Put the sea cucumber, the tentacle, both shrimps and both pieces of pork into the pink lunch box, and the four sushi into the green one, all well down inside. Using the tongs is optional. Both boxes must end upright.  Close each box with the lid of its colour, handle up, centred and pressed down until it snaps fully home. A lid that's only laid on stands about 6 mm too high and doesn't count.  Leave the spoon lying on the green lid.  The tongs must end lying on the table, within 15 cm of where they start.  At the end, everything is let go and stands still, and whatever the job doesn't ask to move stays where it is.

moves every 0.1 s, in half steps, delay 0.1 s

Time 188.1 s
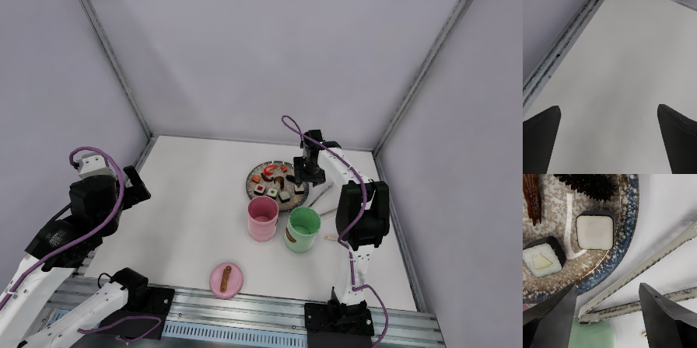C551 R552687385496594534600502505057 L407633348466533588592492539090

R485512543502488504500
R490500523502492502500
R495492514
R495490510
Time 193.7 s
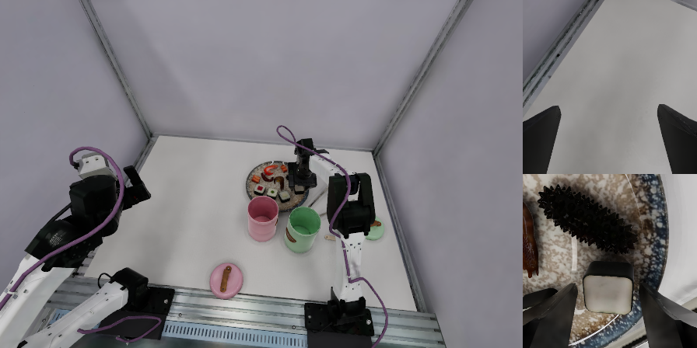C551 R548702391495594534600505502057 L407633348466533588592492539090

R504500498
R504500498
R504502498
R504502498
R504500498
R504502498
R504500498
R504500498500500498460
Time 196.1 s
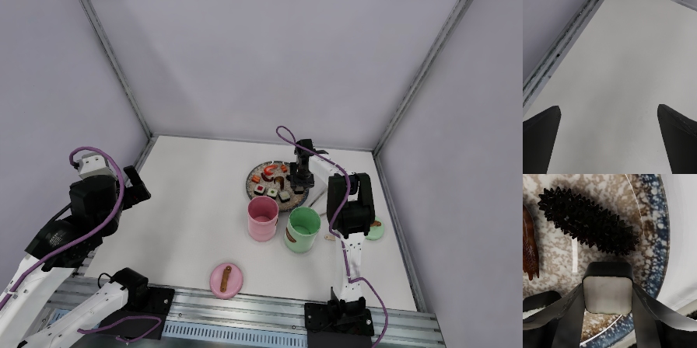C551 R548703391495594535600504501040 L407633348466533588592492539090

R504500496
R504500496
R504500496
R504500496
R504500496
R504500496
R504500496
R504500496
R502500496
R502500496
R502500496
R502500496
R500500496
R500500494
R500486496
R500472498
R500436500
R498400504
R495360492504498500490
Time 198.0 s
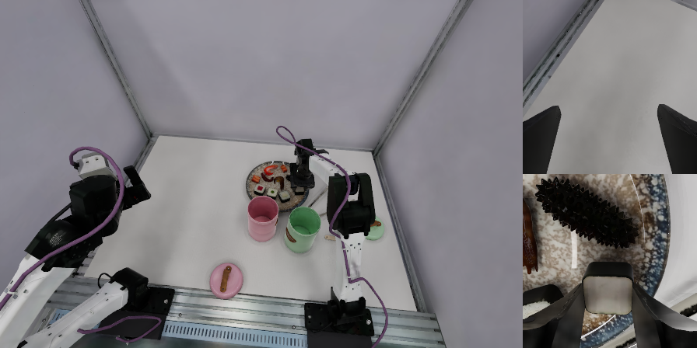C551 R548701389496595531600504501040 L407633348466533588592492539090

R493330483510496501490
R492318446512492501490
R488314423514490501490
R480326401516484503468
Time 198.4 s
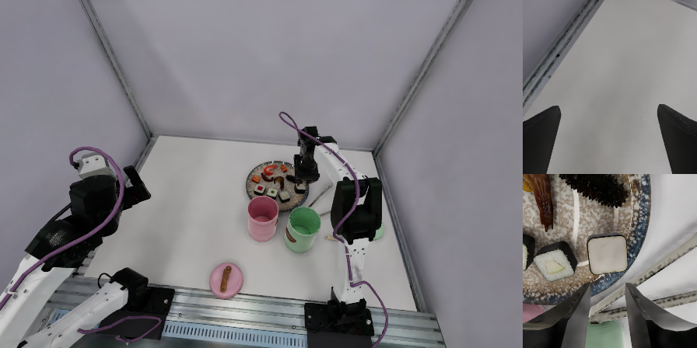C551 R549682384496595531600504502016 L407633348466533588592492539090

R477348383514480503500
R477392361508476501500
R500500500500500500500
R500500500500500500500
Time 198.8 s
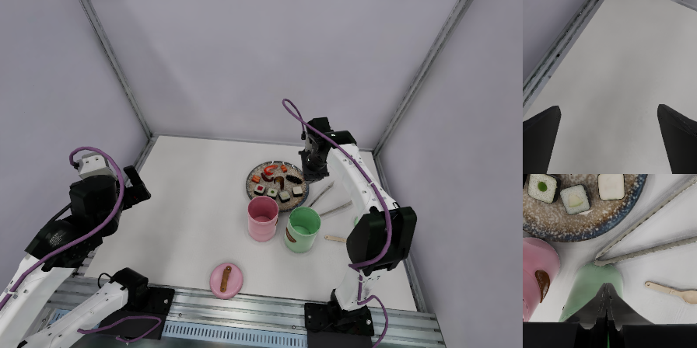C551 R548659367493592538600505509000 L407633348466533588592492539090

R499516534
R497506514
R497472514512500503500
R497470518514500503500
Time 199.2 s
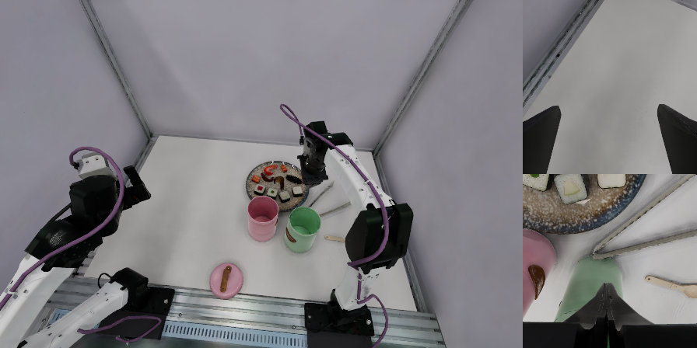C551 R548664367494595532600504509000 L407633348466533588592492539090

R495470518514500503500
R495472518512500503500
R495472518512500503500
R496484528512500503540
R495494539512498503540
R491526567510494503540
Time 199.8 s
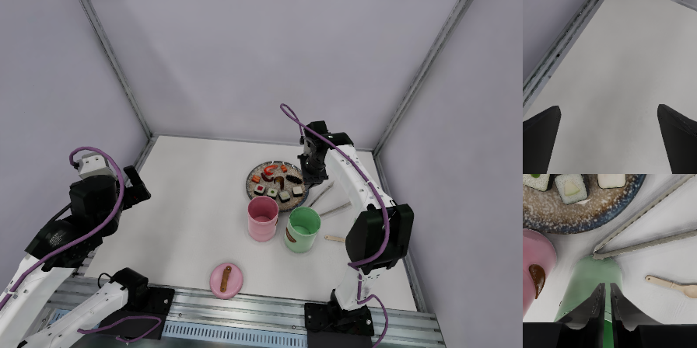C551 R548664367494594532600504509022 L407633348466533588592492539090

R487558597510490503515
R485586621510488503511
R482592636514486505500
R480564630523484506500
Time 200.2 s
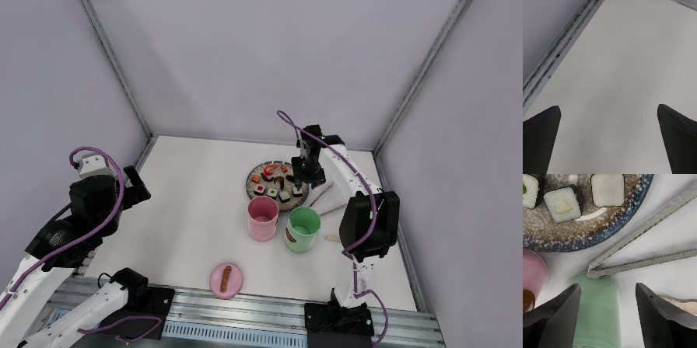C551 R548676374495596527599502511051 L407633348466533588592492539090

R480538624529484508500
R482512604529488508500
R485498589527490508500
R487488571523494508500
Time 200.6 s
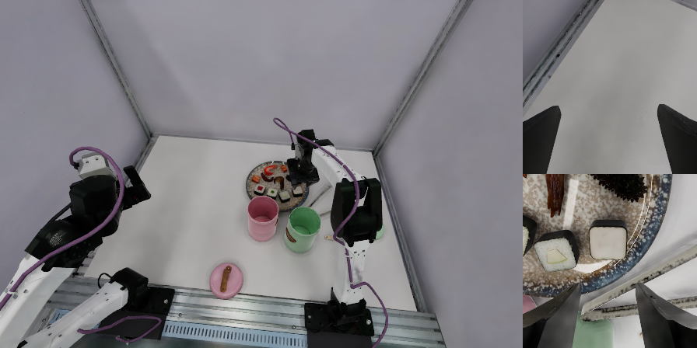C551 R547688385493595530599502516051 L407633348466533588592492539090

R488484557519494507500
R488480549517496507500
R489480545517496507500
R489482543517496507500
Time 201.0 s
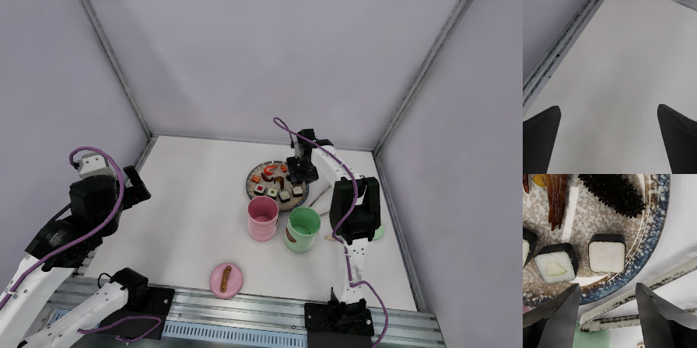C551 R547688388492595532598502517051 L407633348466533588592492539090

R489482541515498507500
R489484541514498505500
R491484539512498505500
R491484539512498505500
